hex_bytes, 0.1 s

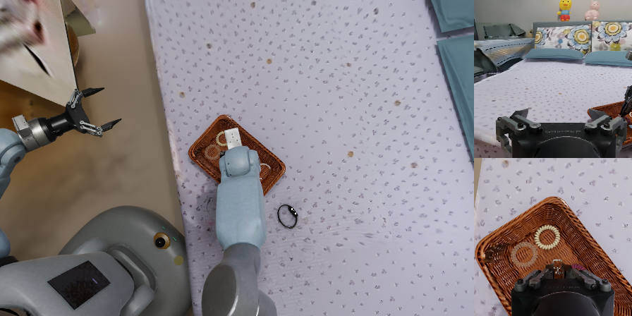R -13 1107 172, -7 96 26, 97 1 23, 15. L -353 918 282, 83 29 48, 50 0 -86, 104. Camera 1166, 0 99 13, 100 0 0

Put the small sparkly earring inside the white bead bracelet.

7B68517F07F48057FBFFF800800800800800800000
